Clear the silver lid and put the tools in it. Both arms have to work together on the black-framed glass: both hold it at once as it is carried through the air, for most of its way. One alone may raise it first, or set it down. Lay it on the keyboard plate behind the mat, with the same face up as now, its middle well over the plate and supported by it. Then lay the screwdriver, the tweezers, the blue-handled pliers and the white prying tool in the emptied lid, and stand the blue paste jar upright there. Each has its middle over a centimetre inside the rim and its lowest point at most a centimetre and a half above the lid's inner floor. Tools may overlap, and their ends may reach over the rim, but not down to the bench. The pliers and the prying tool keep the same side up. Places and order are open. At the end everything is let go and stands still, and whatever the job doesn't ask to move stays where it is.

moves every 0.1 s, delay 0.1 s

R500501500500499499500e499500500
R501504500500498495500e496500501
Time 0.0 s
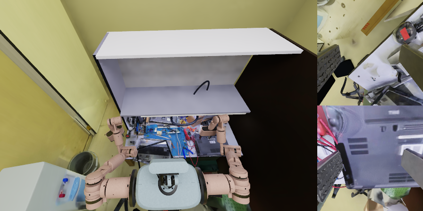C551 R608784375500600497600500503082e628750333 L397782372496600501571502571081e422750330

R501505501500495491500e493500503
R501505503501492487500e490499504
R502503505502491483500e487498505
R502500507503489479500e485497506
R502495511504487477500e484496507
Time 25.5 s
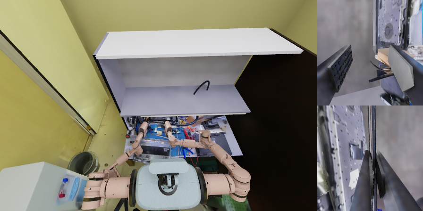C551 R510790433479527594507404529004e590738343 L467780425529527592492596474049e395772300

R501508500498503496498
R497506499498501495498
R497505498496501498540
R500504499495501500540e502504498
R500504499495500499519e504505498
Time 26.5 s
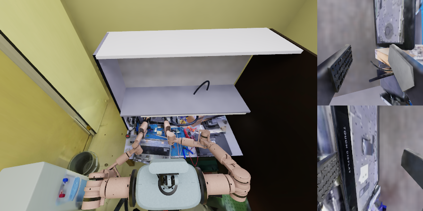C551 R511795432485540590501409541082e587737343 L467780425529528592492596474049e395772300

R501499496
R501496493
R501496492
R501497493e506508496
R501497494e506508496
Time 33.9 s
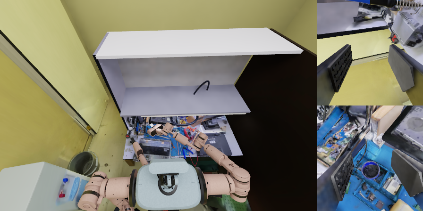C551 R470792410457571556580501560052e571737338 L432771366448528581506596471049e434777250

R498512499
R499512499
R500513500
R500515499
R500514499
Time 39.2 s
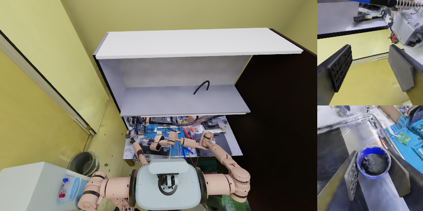C551 R468801371437572531544501590041e590741341 L432771366448528581506596471049e434777250

R500500500500500500506
hold
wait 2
R500493500500500500495
R500487500500500500495
R500485500500500500493
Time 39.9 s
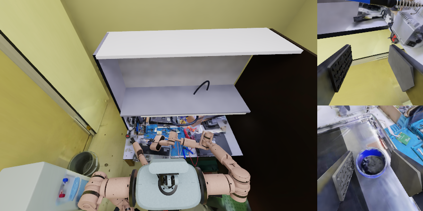C551 R468800371437572531544500590050e590740342 L432771366448528581506596471049e434777250

R500486500500500500493
R500486501500500500493
R500485501500500500493
R499485501501500500493
R499492500501500500493
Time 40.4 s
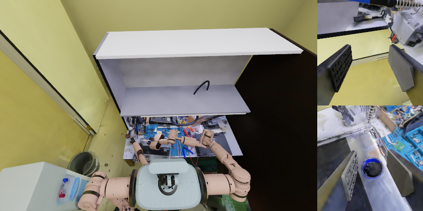C551 R468793371437572530544500590039e590737344 L432771366448528581506596471049e434777250

R500498500500500500494
hold
hold
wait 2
R500498500e500502499
R500495502e499506496
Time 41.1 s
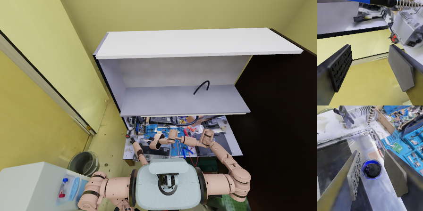C551 R468791371437571531544500590032e590737344 L432771366448528581506596471049e434777250

R500491505501499500500e498511493
R503489508e498516489
R507488512500499500500e497519486
R513489516500499499500e497521484
R520492518500499498500e496523482
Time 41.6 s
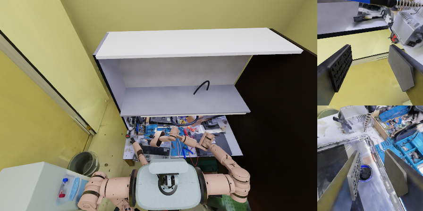C551 R469785375437571531541497591032e589743339 L432771366448528581506596471049e434777250

R527497520499499497500e496523480
R534503520498500497500e496523479
R539508518497501497500e498522478
R544513515497501497500e498521479
R544516511496500497500e499519480
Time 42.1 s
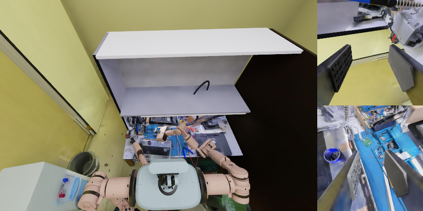C551 R486785386441575529539495592032e587754329 L432771366448528581506596471049e434777250

R542519508496500497500e499515483
R536518504496500498500e500512485
R528515501497500498500e500509489
R517509500e500505494
R506503500e500502498
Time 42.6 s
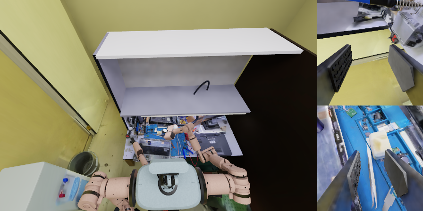C551 R504792390444579525537498593032e587761322 L432771366448528581506596471049e434777250

hold
hold
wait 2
R501506499500499499500
R501512499
R502514500499499498500
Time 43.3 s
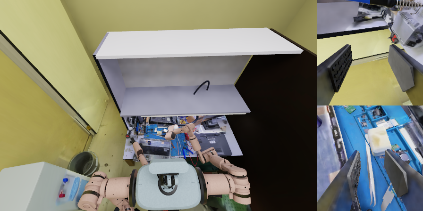C551 R505794390445580524537497593032e587762321 L432771366448528581506596471049e434777250

R502515499
R501510499500499498500
R500510500
R501513500500499498500
R501514499
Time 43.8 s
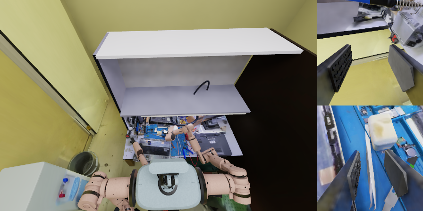C551 R506801390447582523535497594032e588762320 L432771366448528581506596471049e434777250

R501513499500499498500
R501511499
R501508499
R500506500
R500505500
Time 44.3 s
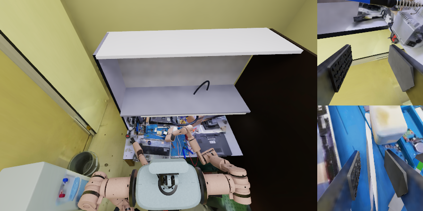C551 R506806390449583522534496594032e588763319 L432771366448528581506596471049e434777250

R500504499
R500504499
R500504500
R500503500500500500495
R500502499500500500495
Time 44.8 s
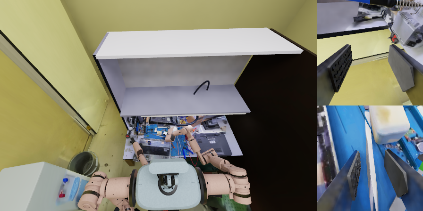C551 R506807390448583522534496594031e588763319 L432771366448528581506596471049e434777250

R501505497499500499493
R501501499500500500493e504499503
R501502499500500500493
R502502500500500499493
R501501500500500499493
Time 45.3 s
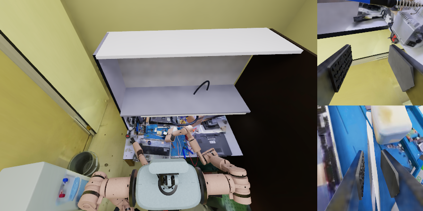C551 R506807389448582522534497594020e589763319 L432771366448528581506596471049e434777250

R501502500500499499493
R501502500500500500493
R501501501500500500494
R502502501500500499495
R502502500500500499495
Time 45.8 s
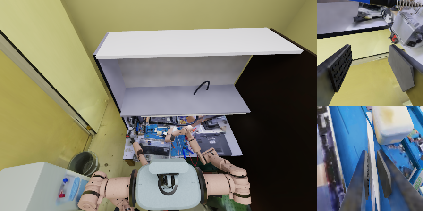C551 R505807389448582522534497594011e589763319 L432771366448528581506596471049e434777250

R502501500500500499495
R501501501500500500495
R501495501500500500506
R501489500
R500487499
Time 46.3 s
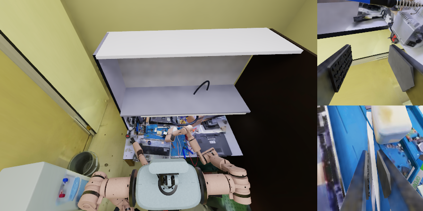C551 R506807390448583522534496594011e589763320 L432771366448528581506596471049e434777250

R499485499
R499485500
R499486500
R499492500
R499497500
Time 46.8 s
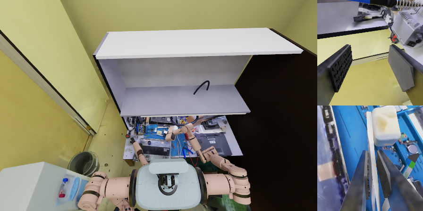C551 R507801389449583522534496594011e589761322 L432771366448528581506596471049e434777250

hold
hold
R487497481500493500500e495501497
R466492446500481500500e487503491
R462490438500478501500e485503490
R480494466500489501500e492502494
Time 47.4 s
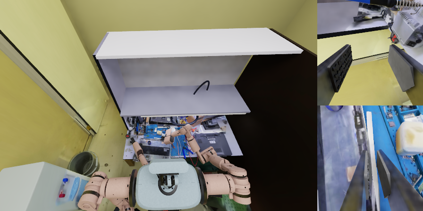C551 R499798376446583514518496598011e586762321 L432771366448528581506596471049e434777250

R495498492
hold
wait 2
R500506499
R500511499
R500512498
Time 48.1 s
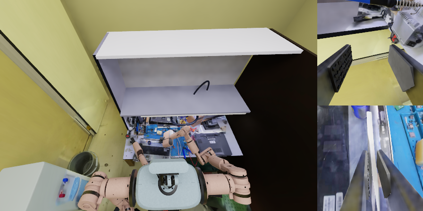C551 R496798371445583510512496599011e585763319 L432771366448528581506596471049e434777250

R500507499
R500504500
R500503500e505499504
R500503500e506499504
R501503500
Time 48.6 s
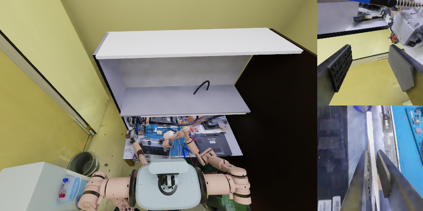C551 R496802370445583510512496599011e586764318 L432771366448528581506596471049e434777250

R500502500500500500514
R500501500500500500513
hold
hold
hold
